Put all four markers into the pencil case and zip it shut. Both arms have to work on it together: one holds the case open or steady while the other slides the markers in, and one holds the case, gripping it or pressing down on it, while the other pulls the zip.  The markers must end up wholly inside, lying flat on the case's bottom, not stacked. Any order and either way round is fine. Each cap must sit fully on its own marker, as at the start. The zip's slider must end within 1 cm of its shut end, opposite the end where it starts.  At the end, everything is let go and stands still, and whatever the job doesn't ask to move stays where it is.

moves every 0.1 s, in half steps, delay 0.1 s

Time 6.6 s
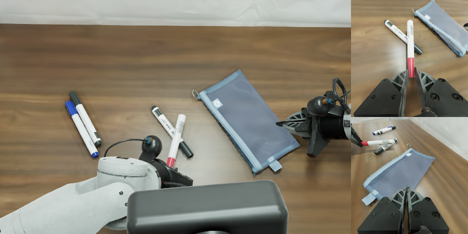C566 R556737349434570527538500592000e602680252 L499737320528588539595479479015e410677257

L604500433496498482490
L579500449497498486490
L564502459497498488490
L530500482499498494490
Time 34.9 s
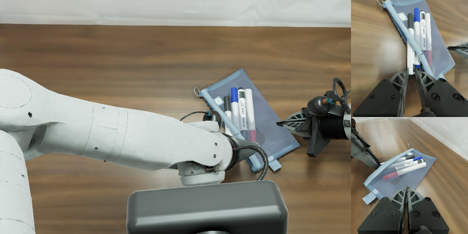C566 R556737349435570527539500592000e602679252 L530741334531589533594466503016e439646311

hold
hold
L500500500500500500514
L500500500500500500510
L500500500500500500507
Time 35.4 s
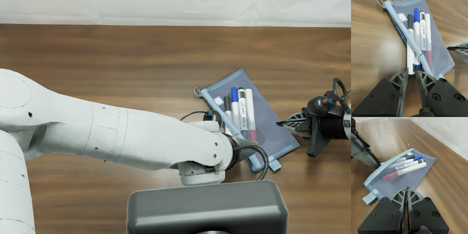C566 R556737349434570527539500592000e602679252 L530741334531589533594466503021e439646311

hold
L493484493
L487468487
L483466489514516497500
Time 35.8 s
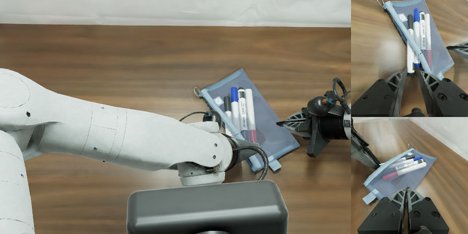C566 R556737349434570527539500592000e602679252 L529740333531589533594466503025e438645311

L480474494528530496500
L474494494538542497500
L476500496545550496500
L470508495546552498500
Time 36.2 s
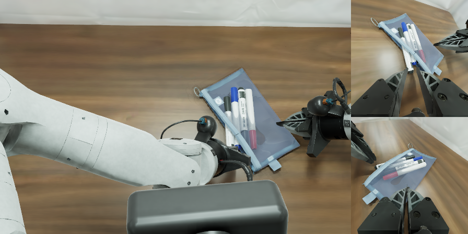C566 R556737349434570527539500592000e602679252 L527735333544579544590466472025e432640310

L472510498548552498500
L474512498548554498500
L472514500548554498500
L474516504544546498500
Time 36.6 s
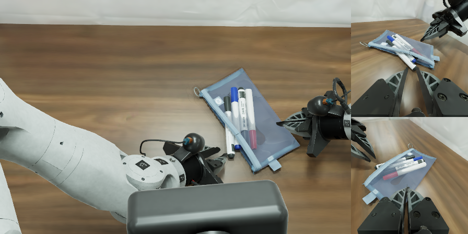C566 R556737349434570527539500592000e602679252 L524735332565559548568481430025e429638310

L477522506540542499500
L493530509524526500500
L505536516510512501500
L525524514502506500500
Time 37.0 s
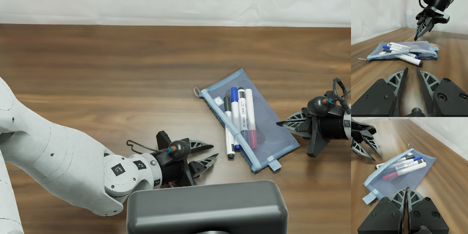C566 R556737349434570527539500592000e602679252 L521739335577547543549499413025e431640310

L535510515
L541502516
L539500515
L537500515
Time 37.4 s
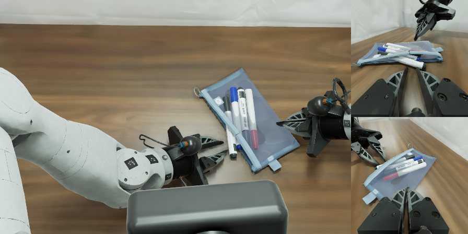C566 R556737349434570527539500592000e602679252 L528742338577547542548500412025e436643311

L537500513
L529500511
L522500506
L510502503
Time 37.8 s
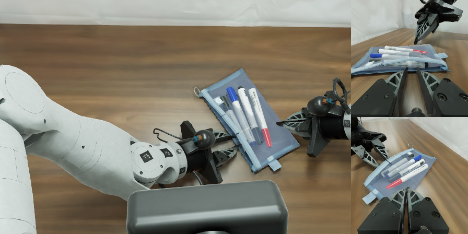C566 R556737349434570527539500592000e602679252 L534741341578547542548500412025e439644311

L504502500
L489498487
L478492476
L463488485490490497500
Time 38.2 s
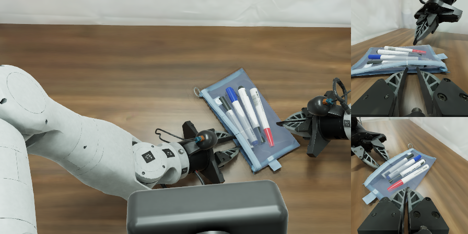C566 R556737349434570527539500592000e602679252 L534741340578547542548500412025e439644311

L454486500480482496500
L451484530463466491500
L451482554449454486500
L452480566445450483500
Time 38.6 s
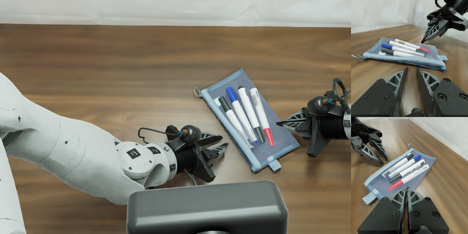C566 R556737349434570527539500592000e602679252 L525739342572553545562480424025e431641309

L452480566445448483500
L454478564447448483500
L457478563447450483500
L457478563451454484500
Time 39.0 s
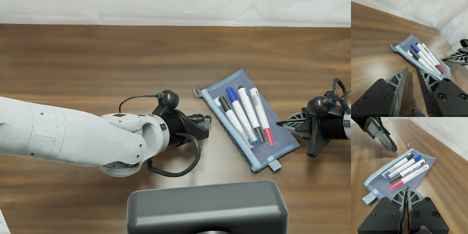C566 R556737349434570527539500592000e602679252 L515737353561565546579449467025e422639305

L459478561455456486500
L466484549465464491500
L476486540475474492500
L486492519486488495500
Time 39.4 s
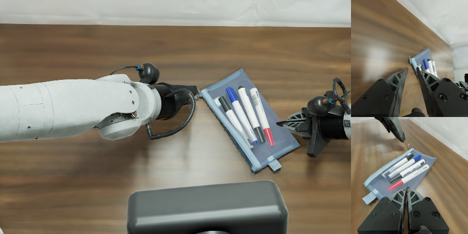C566 R556737349434570527539500592000e602679252 L508734364554573541578438508025e418638303

L493496509
hold
hold
hold
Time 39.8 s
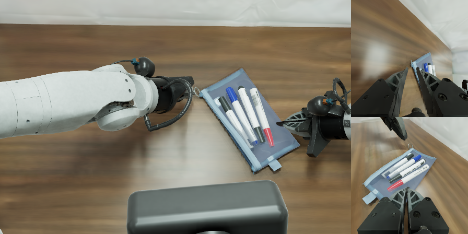C566 R556737349434570527539500592000e602679252 L507733366554574540577437512025e418638303

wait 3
L508506505500500500488
L513516509500500500488
L521522510500500500493
L521524508
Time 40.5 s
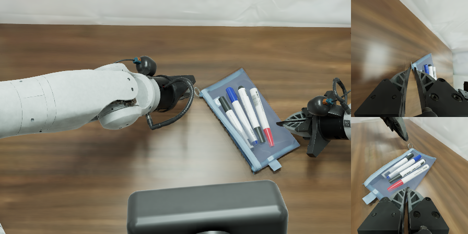C566 R556737349435570527539500592000e602679252 L508735367554574541577437513014e420639304

L518518506
L514514503
L508508501
L506502499
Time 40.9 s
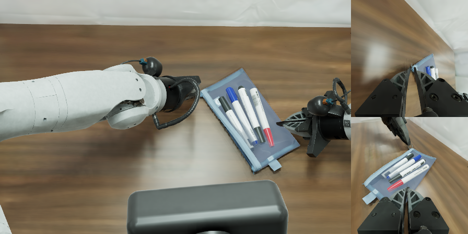C566 R556737349435570527539500592000e602679252 L510738369553574541577437513013e423641306

L504500498
L504500498
hold
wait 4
L500500500500500500486
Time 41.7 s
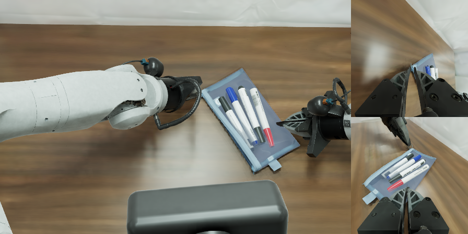C566 R556737349434570527539500592000e602679252 L511738368554574540577437513013e424642306

L500500500500500500486
hold
hold
hold
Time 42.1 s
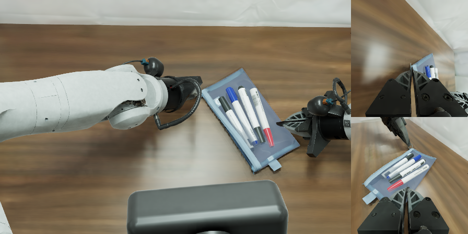C566 R556737349435570527539500592000e602679252 L511738369554574541577437513002e424642306

hold
L510500483
L519500467
L533502447
L538500437
L542500431
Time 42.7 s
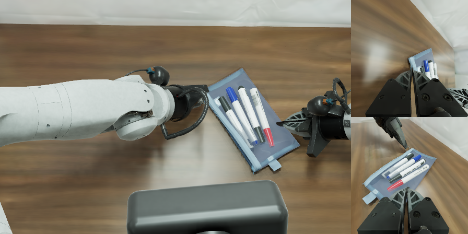C566 R556737349435570527539500592000e602679252 L515738362553574541577438513002e424642306

L542500431
L544502430
L544502430
L544500430
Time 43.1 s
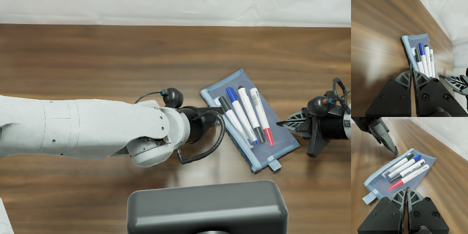C566 R556737349435571527539500592000e602679252 L522738350553574542577438514002e425644306

L544500428
L546500428
L546500428
L544500432
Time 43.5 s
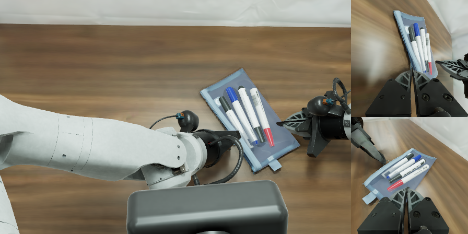C566 R556737349435571527539500592000e602679252 L530738338553574542577438514002e428647306

L541500437
L533500449
L528500458
L516500477
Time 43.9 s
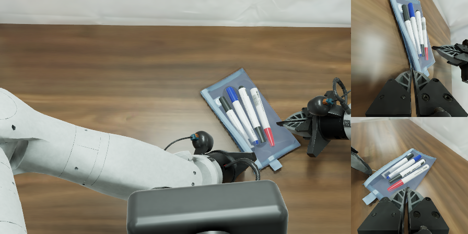C566 R556737349435571527539500592000e602679252 L536739327553574541577438514002e433650307

L509500489
L502500496
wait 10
L502500498500500500514
L502500498500500500512
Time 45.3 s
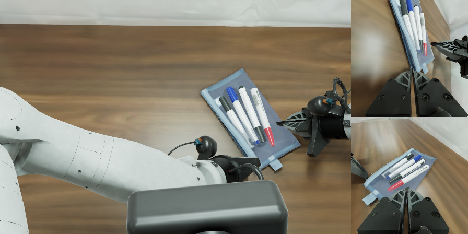C566 R556737349435571527539500592000e602679252 L538739325554574541577437513003e434651307

L500500498500500500509
hold
R502478496 L485480491
R509456493 L472462480
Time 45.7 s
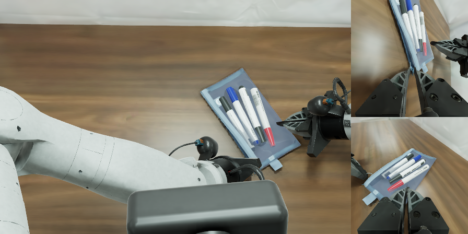C566 R556737348435571527539501592000e603679252 L538738324554574540577437513013e433650307

R512440497 L470446495
R512436501 L475438514
R508448503 L484442525
R506460504 L492454525
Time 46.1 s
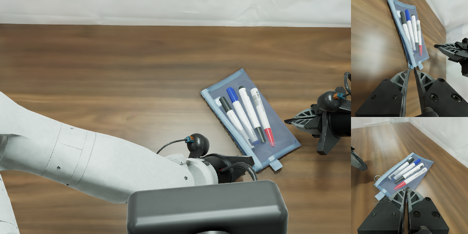C566 R559728347435571526539502592000e606676250 L533728323554574540577438513013e428644307

R502476504e516484497 L497476516
R500486504e512488499 L499490508
R498492502
R496492504
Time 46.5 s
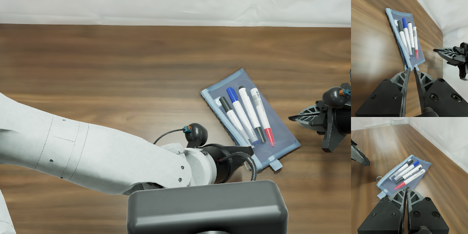C566 R560725347435571526539501592000e608674250 L532724326554574541577437513013e426641307

R496492504
R496490504
R498492504
R498496502
R500498502
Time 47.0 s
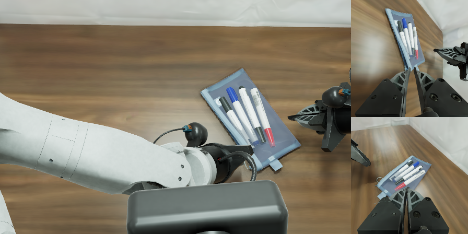C566 R559724347435571527538501592000e608674250 L532724326554574540577437513013e426641307

hold
hold
hold
hold
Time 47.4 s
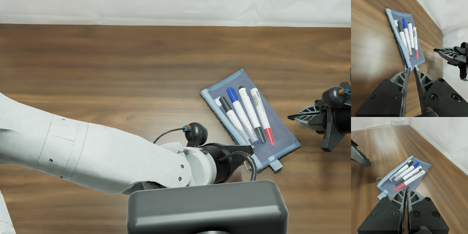C566 R559724347435571527538501592000e608674250 L532724326554574540577437513013e426641307

hold
hold
hold
hold
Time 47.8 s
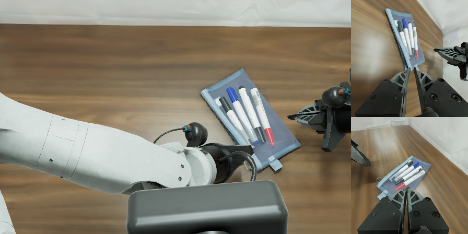C566 R559724347435571527538501592000e608674250 L532724326554574540577437513013e426641307

hold
hold
hold
hold
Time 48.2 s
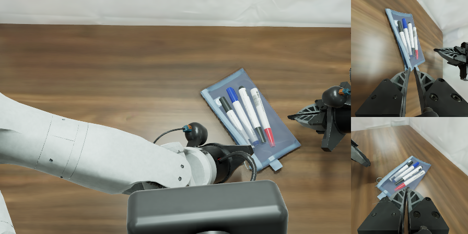C566 R559724347435571527538501592000e608674250 L532724326554574540577437513013e426641307

done
